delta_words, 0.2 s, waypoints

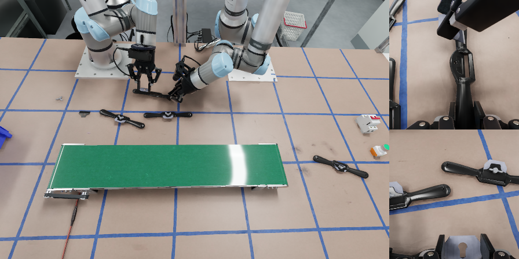R -179 639 568, -10 84 -53, -99 -3 14, 43. L -69 684 568, -66 75 12, 18 0 98, 25. Camera 706, 5 86 50, 100 -6 0

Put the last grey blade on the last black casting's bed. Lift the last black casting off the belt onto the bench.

R right 50 up 6 away 58 tipnear 6 cw 2 tipright 1 close 40 L down 4 away 2 ccw 1 close 25
